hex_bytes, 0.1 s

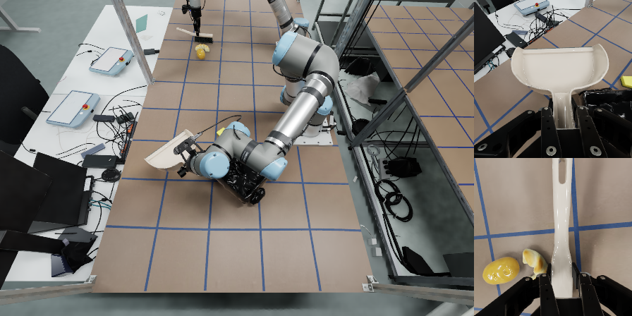R -266 920 1589, -1 99 -17, 8 17 98, 35. L -175 760 392, -42 81 42, 70 0 71, 30. Camera 999, 3 87 48, 100 -3 0

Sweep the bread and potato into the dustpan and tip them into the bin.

7FA8077FE800800800FED91E84793B7B67FF866FFF
